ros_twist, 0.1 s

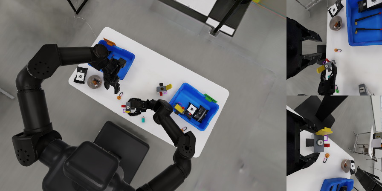R 319 68 65, -37 61 -71, 85 52 0, 80. L 355 205 209, -34 1 -94, 3 -100 -2, 53. Camera 292 -82 1152, 15 9 -98, 52 -85 0

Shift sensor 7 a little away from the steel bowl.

right_twist: {linear: {x: 0.001, y: -0.005, z: -0.030}, angular: {x: 0.00, y: 0.00, z: 0.00}}
right_gripper: {position: 0.040}
left_twist: {linear: {x: 0.000, y: 0.000, z: 0.000}, angular: {x: 0.00, y: 0.00, z: 0.00}}
left_gripper: {position: 0.053}
